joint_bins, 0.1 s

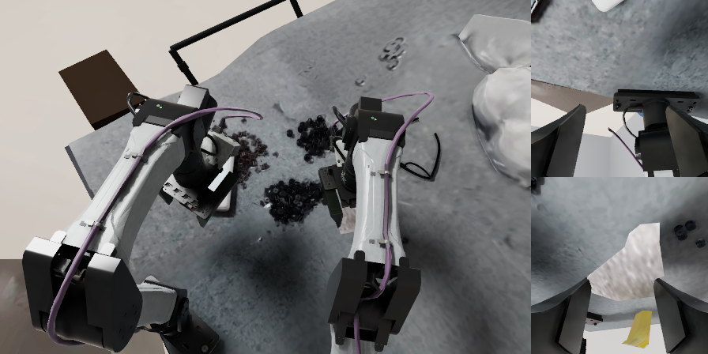R joints 29 140 137 -91 3 -19, 375 8 100, -4 -8 -100, 74 -67 3, 65. L joints 24 81 67 -77 0 20, 173 270 142, -2 -1 -100, 7 -100 1, 82. Camera 69 -4 814, 34 26 -90, 62 -79 0

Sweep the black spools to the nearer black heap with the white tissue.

125 128 128 129 128 123 174 128 128 128 128 128 128 241
